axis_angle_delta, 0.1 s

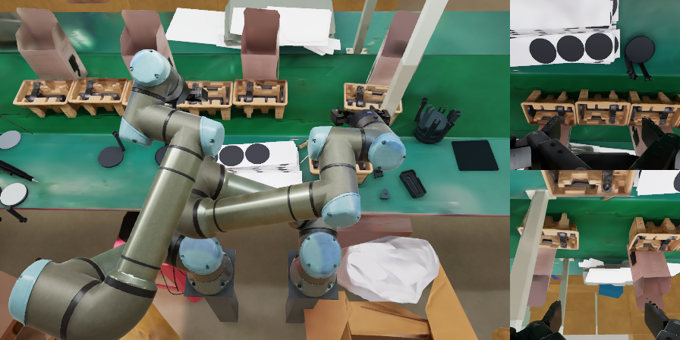R 358 -263 425, 85 1 -53, -1 100 0, 88. L 381 225 432, 50 -1 -87, 1 100 -1, 88. Camera -328 -13 1217, 52 3 -86, 3 -100 -2

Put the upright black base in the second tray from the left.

right position: -3.5 -8.1 0.1; rotation: -0.89 -0.40 -0.22 0.2
